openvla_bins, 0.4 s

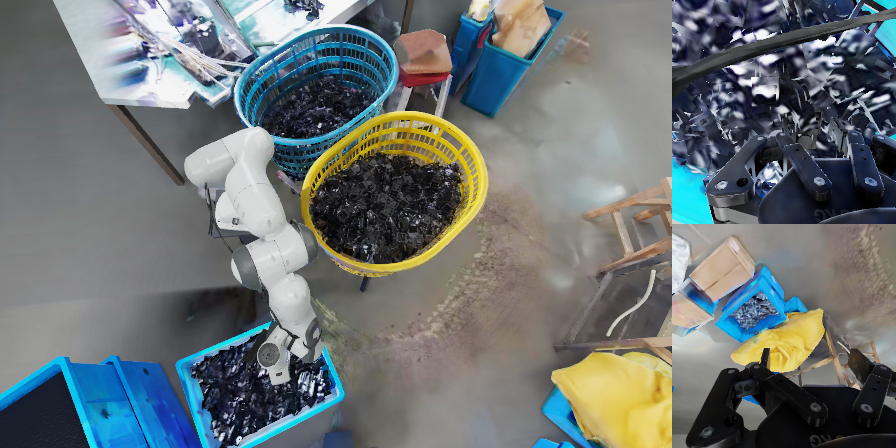R 407 597 518, 46 29 84, -10 -92 38, 88. L -205 537 1292, 0 41 91, 50 -79 35, 49. Camera 1688, 0 -40 -92

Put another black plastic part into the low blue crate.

128 128 128 128 128 128 255 129 97 58 128 117 102 142
